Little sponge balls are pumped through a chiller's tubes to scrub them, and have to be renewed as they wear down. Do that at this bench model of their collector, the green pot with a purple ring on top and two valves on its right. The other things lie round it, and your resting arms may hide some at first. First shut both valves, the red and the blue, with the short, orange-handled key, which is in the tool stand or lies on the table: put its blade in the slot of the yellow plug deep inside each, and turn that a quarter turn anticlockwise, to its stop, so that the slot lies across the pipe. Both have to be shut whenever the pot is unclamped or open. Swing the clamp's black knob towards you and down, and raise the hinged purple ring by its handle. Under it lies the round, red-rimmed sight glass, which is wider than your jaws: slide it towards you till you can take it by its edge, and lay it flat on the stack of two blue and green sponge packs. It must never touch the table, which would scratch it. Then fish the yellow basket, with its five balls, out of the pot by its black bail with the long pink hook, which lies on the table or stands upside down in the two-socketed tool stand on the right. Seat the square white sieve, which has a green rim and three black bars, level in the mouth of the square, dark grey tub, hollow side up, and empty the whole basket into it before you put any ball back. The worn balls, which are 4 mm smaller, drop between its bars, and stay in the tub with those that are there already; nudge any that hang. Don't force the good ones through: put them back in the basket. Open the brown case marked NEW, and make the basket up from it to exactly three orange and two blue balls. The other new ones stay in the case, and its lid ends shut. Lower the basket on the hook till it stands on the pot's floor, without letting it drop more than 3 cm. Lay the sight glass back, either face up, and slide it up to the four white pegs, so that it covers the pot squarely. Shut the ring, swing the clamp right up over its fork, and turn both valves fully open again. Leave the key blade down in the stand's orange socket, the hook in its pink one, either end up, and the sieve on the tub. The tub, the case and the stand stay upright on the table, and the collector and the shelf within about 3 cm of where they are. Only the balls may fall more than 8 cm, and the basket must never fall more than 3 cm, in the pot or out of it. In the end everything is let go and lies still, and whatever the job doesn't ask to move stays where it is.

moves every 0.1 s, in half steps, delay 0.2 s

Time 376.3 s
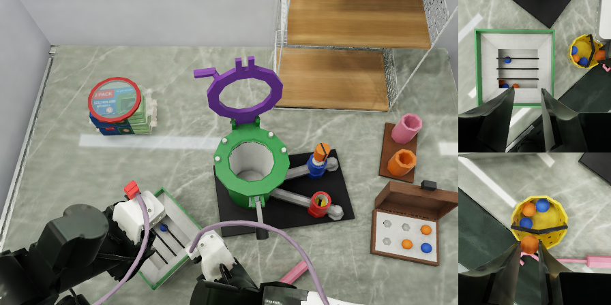C565 R489695271464583543578501563020 L456665285551571548569499427031

R518530499493494490514
R518530497493494490509
R520530497493496490507
R520530497495496490500
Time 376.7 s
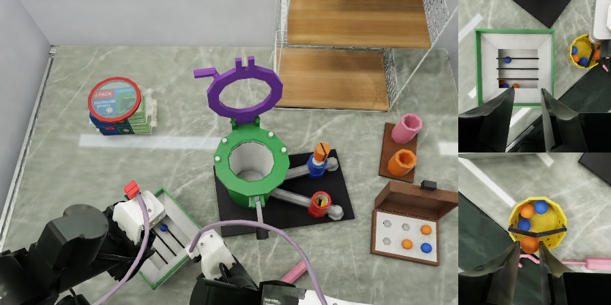C565 R489696271464583543578501563027 L456665285551571548569499427031

R518526497495496490500
R512516497496498494500
R504506498
hold
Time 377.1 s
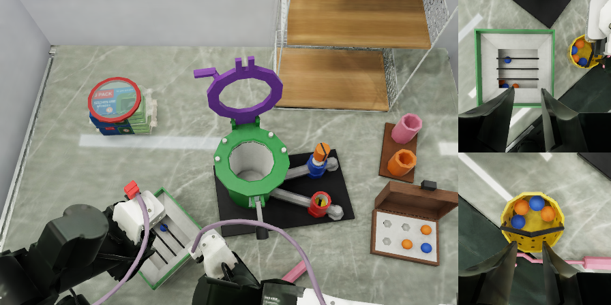C565 R491699271467585541577499564030 L456665285551571548569499427031

hold
hold
hold
R519476487500500496500
